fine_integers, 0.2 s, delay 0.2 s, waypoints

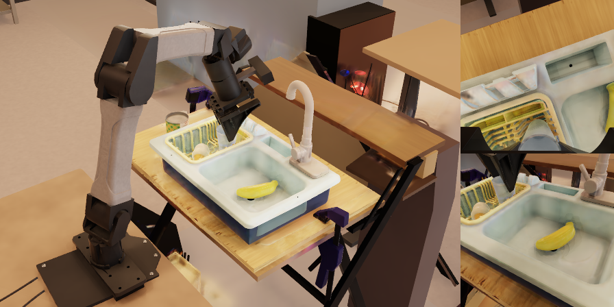R 374 95 112, 33 -12 -94, -33 -94 1, 45. Camera -317 -825 826, 50 66 -56, 80 -61 0
37394,9523,11171,29821,-5109,5369,4475

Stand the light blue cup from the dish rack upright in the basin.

37838,9614,13246,29821,-5018,5404,0
